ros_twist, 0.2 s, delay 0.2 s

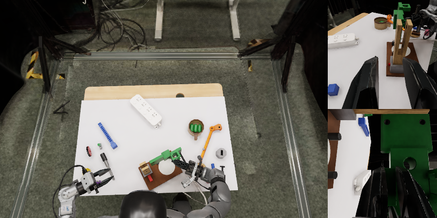R 246 -86 130, 40 92 -2, 0 2 100, 12. L 189 184 218, 47 -85 -25, -88 -48 0, 27. Camera 65 -42 1196, 38 0 -92, -3 -100 -1

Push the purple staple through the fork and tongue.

right_twist: {linear: {x: -0.010, y: 0.018, z: 0.002}, angular: {x: 0.03, y: -0.01, z: 0.03}}
right_gripper: {position: 0.000}
left_twist: {linear: {x: 0.000, y: 0.000, z: 0.000}, angular: {x: 0.00, y: 0.00, z: 0.00}}
left_gripper: {position: 0.026}
